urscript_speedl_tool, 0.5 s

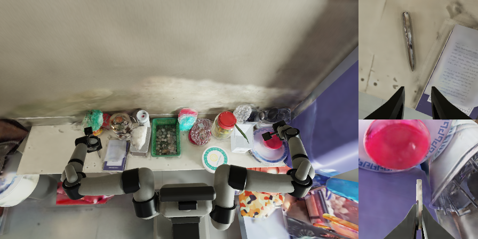R 611 1107 502, 30 90 32, -35 -21 91, 4. L -504 1190 433, -17 95 25, 94 8 32, 26. Camera 1350, 1 89 47, 100 -1 0

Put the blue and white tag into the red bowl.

speedl(in_tool([-0.024, -0.014, 0.018, 0.00, -0.02, 0.08]), a=5) # right
rq_move(253) # right
speedl(in_tool([-0.006, -0.010, 0.010, 0.05, -0.04, -0.18]), a=5) # left
rq_move(183) # left
